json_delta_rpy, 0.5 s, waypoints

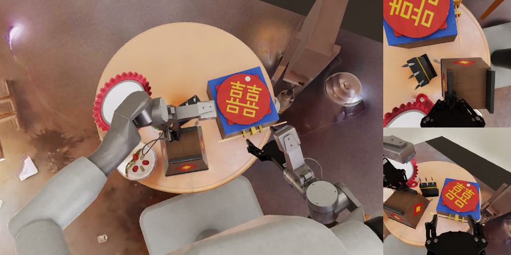R 262 -226 234, 80 13 -59, 15 -99 -1, 70. L 377 -18 158, -6 -25 -97, -98 19 1, 8. Camera 141 28 1176, 22 -8 -97, -35 -94 0

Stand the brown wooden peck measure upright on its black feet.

{"left": {"position": {"x": -32.7, "y": 4.7, "z": 67.2}, "rotation": {"roll": -6.1, "pitch": -7.5, "yaw": -6.9}, "grip": 0.00}}
